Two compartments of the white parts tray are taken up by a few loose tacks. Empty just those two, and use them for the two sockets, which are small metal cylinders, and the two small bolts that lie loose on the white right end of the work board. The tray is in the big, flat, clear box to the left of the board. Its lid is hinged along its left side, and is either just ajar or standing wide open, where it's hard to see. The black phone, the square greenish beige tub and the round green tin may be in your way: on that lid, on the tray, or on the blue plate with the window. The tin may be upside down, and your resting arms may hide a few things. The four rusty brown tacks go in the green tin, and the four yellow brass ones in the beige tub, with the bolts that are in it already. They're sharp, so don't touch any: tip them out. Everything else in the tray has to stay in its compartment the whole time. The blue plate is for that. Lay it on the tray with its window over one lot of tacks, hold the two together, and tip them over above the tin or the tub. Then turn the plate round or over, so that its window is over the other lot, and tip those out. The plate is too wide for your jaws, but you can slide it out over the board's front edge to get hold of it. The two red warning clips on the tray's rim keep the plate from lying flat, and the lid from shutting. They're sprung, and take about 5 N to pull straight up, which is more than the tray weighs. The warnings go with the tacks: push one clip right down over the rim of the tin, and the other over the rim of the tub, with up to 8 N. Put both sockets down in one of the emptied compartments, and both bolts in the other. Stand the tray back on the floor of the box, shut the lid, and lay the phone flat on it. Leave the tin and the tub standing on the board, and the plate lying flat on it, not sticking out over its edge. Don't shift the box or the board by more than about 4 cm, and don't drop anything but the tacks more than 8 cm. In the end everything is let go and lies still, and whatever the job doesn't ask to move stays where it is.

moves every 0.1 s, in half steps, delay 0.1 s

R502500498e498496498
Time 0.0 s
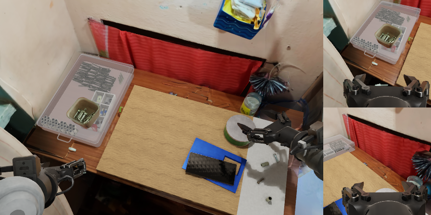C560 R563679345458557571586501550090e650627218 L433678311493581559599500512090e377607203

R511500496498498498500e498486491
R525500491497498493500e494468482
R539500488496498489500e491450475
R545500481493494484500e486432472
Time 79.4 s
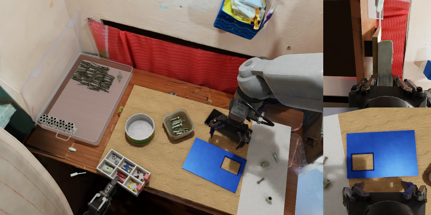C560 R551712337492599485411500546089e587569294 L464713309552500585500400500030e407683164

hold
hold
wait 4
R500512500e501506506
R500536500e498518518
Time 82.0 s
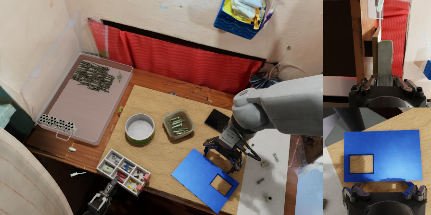C560 R543717319489599487425500566089e587566291 L464713309552500585500400500030e407683164

R473498463500512500500
R471498457498510502500
R483500476
R484500480
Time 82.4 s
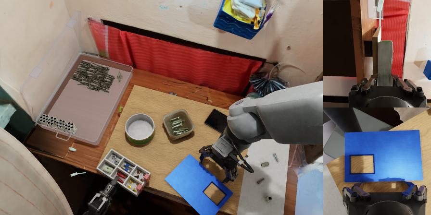C560 R539717313488599488430500571089e586564290 L464713309552500585500400500030e407683164

R482500480500502500500
R482500478
R488500481500502500500
R489500485
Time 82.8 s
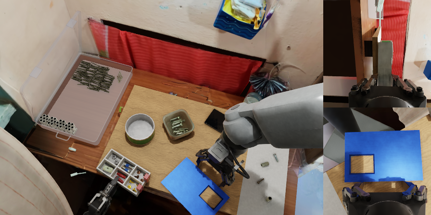C560 R536717310488599489431500572089e584564290 L464713309552500585500400500030e407683164

R489500485
R489500485500502500500
R489500485
R490500488
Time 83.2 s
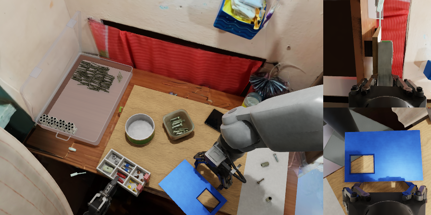C560 R534717308488599489432500573089e584564289 L464713309552500585500400500030e407683164

R495500493
R499500496
R499500496
R499500496
R499500496
R499500496
R499500496
R499500496
hold
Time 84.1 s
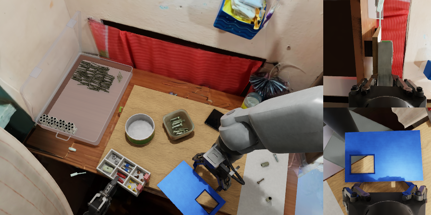C560 R533717307488599489432500573089e583563289 L464713309552500585500400500030e407683164

hold
hold
hold
R500470500500500500460
R500440500500500500460
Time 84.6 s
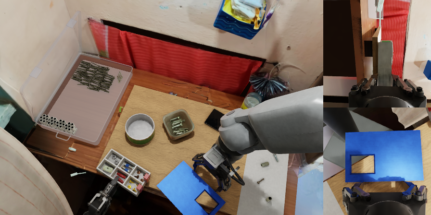C560 R533716306488599488432500573085e583563289 L464713309552500585500400500030e407683164

R498454508502500500460
R498482510504502501471
R501498504500502500483
R502500502500500500492
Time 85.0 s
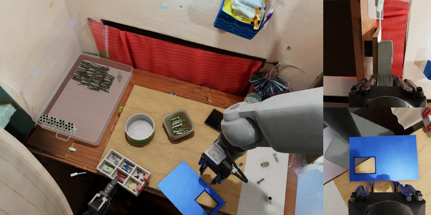C560 R533710306488599489432500573037e585559283 L464713309552500585500400500030e407683164

R501500504
R501500504
R501500504
R501500504
R501500504
R501500504
hold
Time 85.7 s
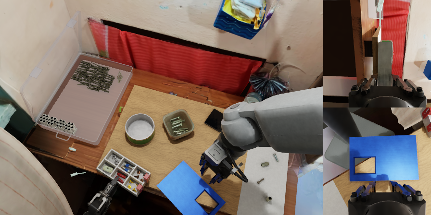C560 R533710306488599489432500573032e585559283 L464713309552500585500400500030e407683164

hold
R494500499500502502500e502502500
R476500499501506506500e502502502
R448498496501510515500e501504506
R425494489500514520500e502508511
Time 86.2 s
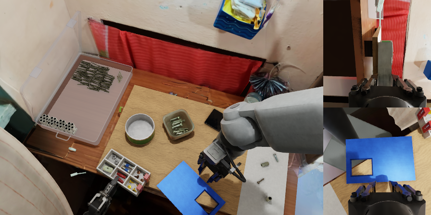C560 R530709307484598490435497576032e585560284 L464713309552500585500400500030e407683164

R408490488497518524500e501510515
R394486491496522528500e500512518
R386480495497528530500e500514520
R386474495497532530500e500516520
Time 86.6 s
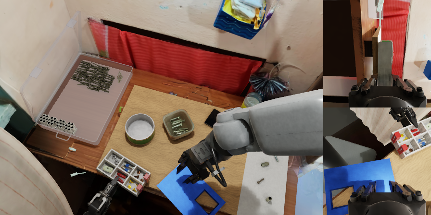C560 R510707306464593493449487585032e585562287 L464713309552500585500400500030e407683164

R392470498496534528500e501518521
R399470502494538525500e501520525
R410470507492540525500e501520525
R427474506489542520500e501520523
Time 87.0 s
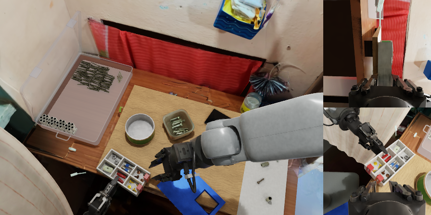C560 R488700309446584504478481596032e586565291 L464713309552500585500400500030e407683164

R445478508488544516500e501522523
R460484505489542512500e501522523
R479494501488540506500e501522523
R493500496487540501500e501522521
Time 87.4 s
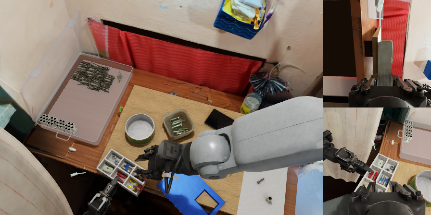C560 R478696312441578517513488598032e586569295 L464713309552500585500400500030e407683164

R502506490486536499500e501522521
R512510484487532495500e502520519
R520514482487530493500e500518516
R522514476487524493500e501516515
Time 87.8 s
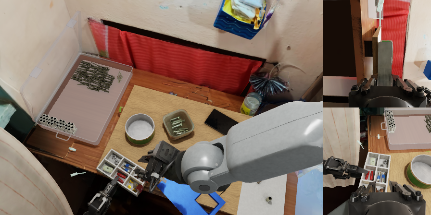C560 R480698312448582526540496592032e586573299 L464713309552500585500400500030e407683164

R524514477490518492500e502514511
R521510478492514492500e502512509
R517508481493510494500e501508506
R509504488497506497500e501506504
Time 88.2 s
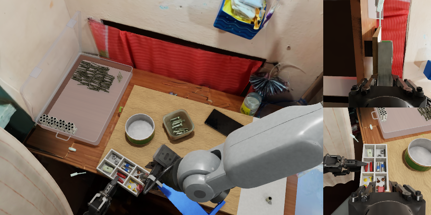C560 R484700309457586527552499586032e586576301 L464713309552500585500400500030e407683164

R504502493e500502502
R501502494
R501502494
R501502496
